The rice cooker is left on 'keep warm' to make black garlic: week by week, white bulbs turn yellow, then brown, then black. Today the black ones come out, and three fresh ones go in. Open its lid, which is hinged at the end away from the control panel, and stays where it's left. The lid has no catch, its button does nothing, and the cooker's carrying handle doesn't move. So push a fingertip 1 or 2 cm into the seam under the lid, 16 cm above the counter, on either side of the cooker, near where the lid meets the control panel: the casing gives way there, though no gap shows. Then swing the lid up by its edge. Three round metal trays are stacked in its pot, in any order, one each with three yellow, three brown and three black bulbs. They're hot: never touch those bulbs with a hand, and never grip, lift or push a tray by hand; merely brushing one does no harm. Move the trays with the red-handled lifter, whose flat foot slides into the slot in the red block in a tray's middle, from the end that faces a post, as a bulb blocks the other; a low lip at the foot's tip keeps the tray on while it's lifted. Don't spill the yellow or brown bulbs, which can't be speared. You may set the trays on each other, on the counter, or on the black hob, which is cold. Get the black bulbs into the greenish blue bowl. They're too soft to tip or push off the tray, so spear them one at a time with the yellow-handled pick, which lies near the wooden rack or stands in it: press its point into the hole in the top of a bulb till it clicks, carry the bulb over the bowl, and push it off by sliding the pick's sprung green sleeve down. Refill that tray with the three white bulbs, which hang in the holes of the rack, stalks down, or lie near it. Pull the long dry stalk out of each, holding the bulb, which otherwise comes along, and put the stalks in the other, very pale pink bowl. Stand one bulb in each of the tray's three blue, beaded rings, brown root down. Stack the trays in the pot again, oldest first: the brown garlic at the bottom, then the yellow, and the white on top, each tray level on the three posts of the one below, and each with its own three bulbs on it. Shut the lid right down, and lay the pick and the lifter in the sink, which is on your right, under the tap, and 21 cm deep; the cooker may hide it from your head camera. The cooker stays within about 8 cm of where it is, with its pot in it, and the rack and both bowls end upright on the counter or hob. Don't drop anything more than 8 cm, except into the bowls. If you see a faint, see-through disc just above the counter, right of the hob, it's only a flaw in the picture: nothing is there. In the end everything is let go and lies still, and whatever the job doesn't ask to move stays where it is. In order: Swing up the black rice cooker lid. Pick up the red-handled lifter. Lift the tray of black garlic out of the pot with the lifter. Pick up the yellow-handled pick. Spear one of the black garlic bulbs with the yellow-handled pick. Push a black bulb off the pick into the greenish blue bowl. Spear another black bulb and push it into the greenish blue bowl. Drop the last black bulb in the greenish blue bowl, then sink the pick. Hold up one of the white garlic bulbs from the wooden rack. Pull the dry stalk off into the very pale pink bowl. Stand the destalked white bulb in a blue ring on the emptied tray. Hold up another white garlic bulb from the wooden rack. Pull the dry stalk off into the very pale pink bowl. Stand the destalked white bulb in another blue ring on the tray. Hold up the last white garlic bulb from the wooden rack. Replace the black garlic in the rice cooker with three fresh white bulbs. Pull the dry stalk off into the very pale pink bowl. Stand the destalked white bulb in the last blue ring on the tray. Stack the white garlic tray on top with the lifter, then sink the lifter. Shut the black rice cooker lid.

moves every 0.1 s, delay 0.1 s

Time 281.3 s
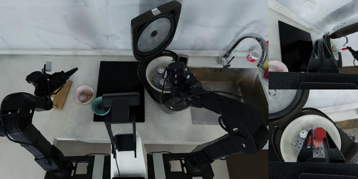C567 R547655350518550585598501479020 L424667356564517575549416476000

R501500494 L523486505503501497500
R500499496 L528484508504500496500
R500498496 L535482509505502495500
R500497497 L524488506503502497500
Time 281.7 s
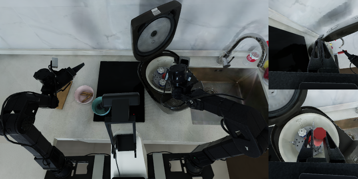C567 R548656348518550585598501479020 L434660359565510575546416472000

R499495497 L523490506503501497500
R499492498 L527487509503500497500
R499489499 L535485509504501496500
R499490500 L523490506503501497500
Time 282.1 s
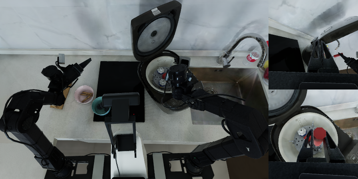C567 R548655348518551584598500479020 L444655363565503576542415467000

R500483499 L524491506503502497500
R501476498500500501490 L528487509504500497500
R502469499500500502490 L536484509505501496500
R501477499 L524490506503501497500
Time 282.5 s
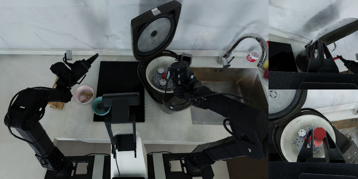C567 R549649347518551584598499479020 L454650366566497575538415463000

R511483495497501505490 L523491507503501498500
R522485490492501507490 L527487509503500497500
R531480489492503508490 L535484509504501496500
R523482494497504505490 L524490506503501497500
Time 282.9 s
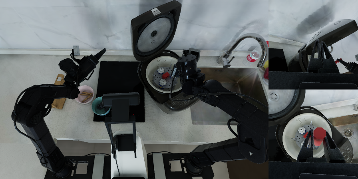C567 R554644345514560579598504479020 L464645369565490575535416459000

R520486490495503504490 L524491506503501497500
R521489485491503505490 L528488509503500497500
R528486482490505505490 L536485509504501496500
R519487489495503504490 L524491506503501498500
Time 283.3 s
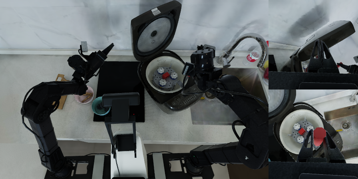C567 R562640341513569571597507475020 L474639373565484574531416455000

R518491487494504502490 L523491506503501498500
R518494481490503503490 L527487509504500497500
R523493477489504503490 L535484509504501496500
R516493486494504501490 L525491505502501497500
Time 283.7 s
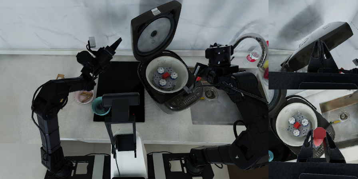C567 R570637334512578561595509471020 L484634376564477573528418450000

R518498483492506501490 L510497502
R520503476488505503490 L502500501
R521502477489507502490 L500501502
R522506478490508503490 L500502502
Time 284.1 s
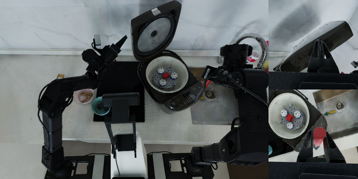C567 R577637327513586550593507464020 L488632377565475572525418449000

R522513477488508505490 L500502501
R521514479489509504490 L501503501
R520518485491508505490 L500502501
R521524487491508507490
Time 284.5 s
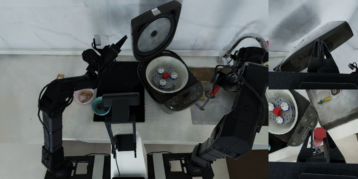C567 R584641319511593536589506456020 L488633377565475572525418449000

R521527487490509507490
R520530491491508508490
R519531494493507509490
R520533495494507510490
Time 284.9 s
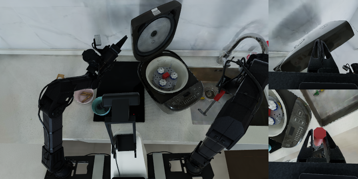C567 R592651316506597525584509446020 L488633377565475572526418449000

R513523496495505507490
R512523498496505507490
R514527500497505508490
R518534500495506510490
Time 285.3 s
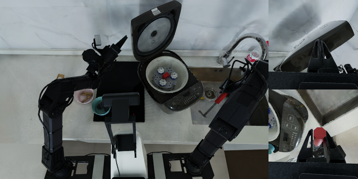C567 R599661316498598520579514440020 L488633377565475572526418449000

R512524499496504507490
R511523500497503507490
R513527501498504508490
R518535500496506510490
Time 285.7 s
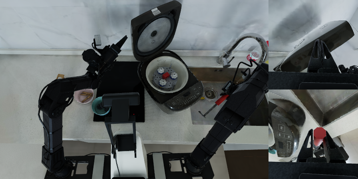C567 R604671317489598516574518435020 L488633377565475572526418449000

R511525499497504507490
R510523499498504506490
R511527500498505507490
R516535500496506509490
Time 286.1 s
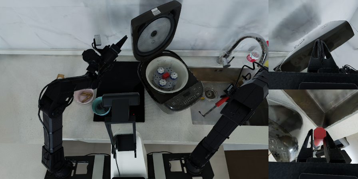C567 R610682317482597514569523431020 L488633377565475572526418449000

R510525499497504508490
R509524499498504507490
R511527500498505506490
R514535499497505507490
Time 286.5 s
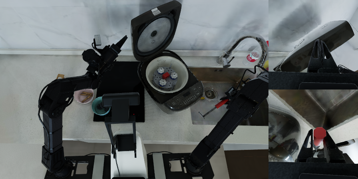C567 R615693318473596511562526426020 L488633377565475572526418449000

R508525499498504506490
R507524499498504506490
R508528500498505506490
R511536499497506507490
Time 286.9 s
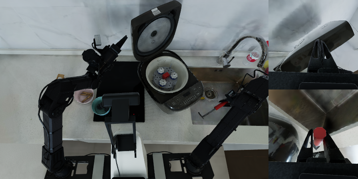C567 R619703318467594510556528422020 L488633377565475572526418449000

R507526498498504505490
R505525499499503505490
R505528501499504506490
R505537500497505507490
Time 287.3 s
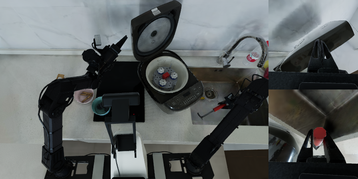C567 R622715318461591510550530419020 L488633377565475572526418449000

R502527500498503505490
R501526501499503504490
R503529503499504505490
R504537502498504506490
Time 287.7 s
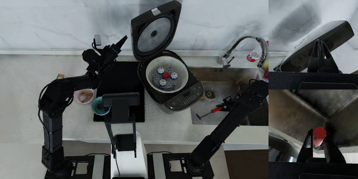C567 R625726318456589511543531416020 L488633377565475572526418449000

R501527500498503505490
R500526502499502504490
R501529504499503505490
R501538503499504506490
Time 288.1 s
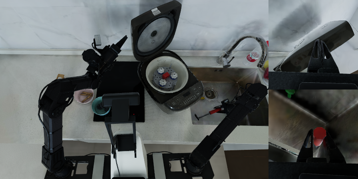C567 R627738318452587511538532413020 L488633377565475572526418449000

R499528500498503505490
R498526500
R499529503
R498535503500500501490
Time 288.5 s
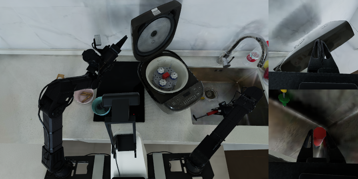C567 R628750318449585512534532412020 L488633377565475572526418449000

R496527500
R496522500
R497519502
R497518503
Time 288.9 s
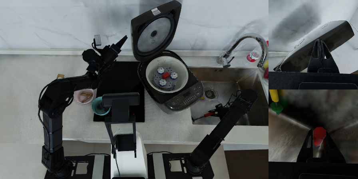C567 R628760318449585512533532411020 L488633377565475572526418449000

R496516501
R497512502
R497507502
R497505502
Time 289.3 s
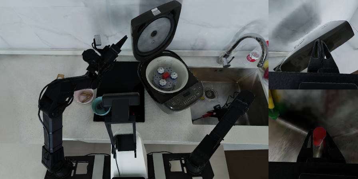C567 R628766318449585512533532411020 L488633377565475572526418449000

R497506502
R497507502
R496508501
R496508502
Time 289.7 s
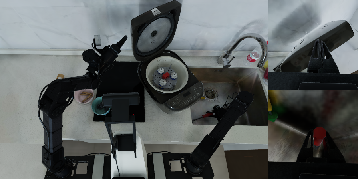C567 R628769318449585512533533412020 L488633377565475572526418449000

R496505502
R497502502500500501530
R497500502500500501530
R498500501500500501525
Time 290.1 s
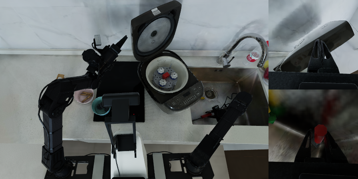C567 R628770318449585512533533412034 L488633377565475572526418449000

R497500501499500501506
R497500501
R498500501
hold
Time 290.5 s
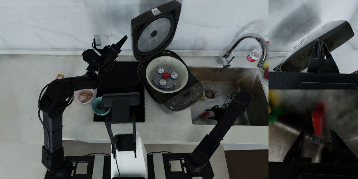C567 R628770319448585512533533411049 L488633377565475572526418449000

hold
hold
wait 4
R503491498 L508501513
R508482497 L516501526
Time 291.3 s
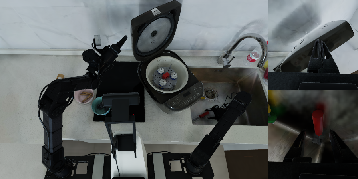C567 R627770319447584511533532411049 L489632377565475572525418449000

R512475497 L520504533
R512482499 L512505522
R510477499 L516500503500501501500
R508468498 L526495490499503502500
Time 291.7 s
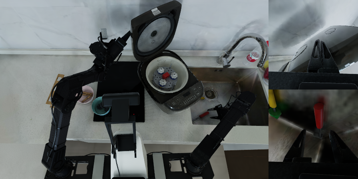C567 R629763318447584511532532411049 L494634387565476572526418449000

R508469499 L527494488498503501500
R507467500 L528496478498506501500
R503465499 L534499466497508502500
R502462498 L538498459496510503500
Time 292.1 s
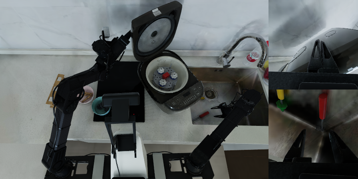C567 R631752318447584511532533411049 L497632386562479575530417452000

R504460499 L539501455494511504500
R503460499 L536505455493510504500
R502461499 L532507458493509505500
R503461500 L531511459493509506500
